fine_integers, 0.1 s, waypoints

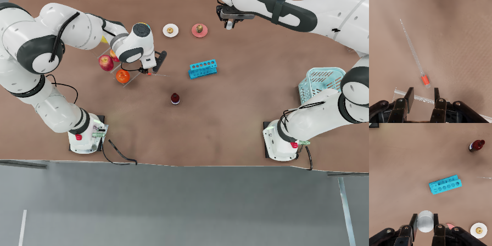R 373 -184 395, 1 1 -100, -2 100 1, 28. L 329 209 72, 4 10 -99, -91 40 0, 36. Camera -280 -21 1177, 26 1 -96, 4 -100 0
37288,-18364,39519,-332,31363,83,2756,32877,20902,7226,-16637,25557,872,3575

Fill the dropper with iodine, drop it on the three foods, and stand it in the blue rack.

37288,-18345,39555,-310,31359,56,39,32944,20823,4203,-16615,25575,817,3617
